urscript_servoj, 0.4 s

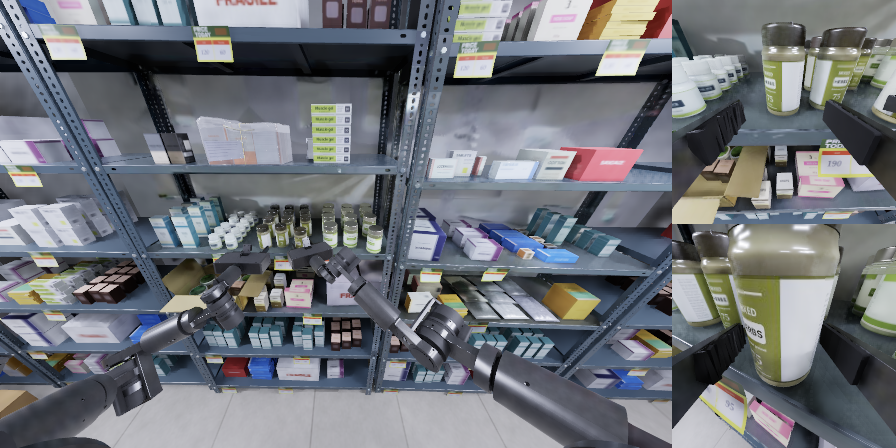R joints 159 -108 -115 -36 -23 35 34, 773 156 34, 88 43 -17, 44 -90 1, 70. L joints 44 61 -34 -107 22 83 -64, 719 333 45, 98 -1 -17, -1 -100 0, 71. Torso joints 204. Base. Camera 52 0 496, 89 0 -45, 0 -100 0
servoj([2.7732, -1.8855, -2.0148, -0.6200, -0.4011, 0.6090, 0.5860]) # right
rq_move(70) # right
servoj([0.7641, 1.0686, -0.5863, -1.8731, 0.3825, 1.4521, -1.1113]) # left
rq_move(66) # left
set_torso([0.204])
set_base([0.000, 0.000, 0.0000])

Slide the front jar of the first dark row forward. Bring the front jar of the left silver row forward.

servoj([2.7408, -1.8756, -2.0131, -0.6940, -0.3873, 0.6459, 0.5543]) # right
rq_move(68) # left
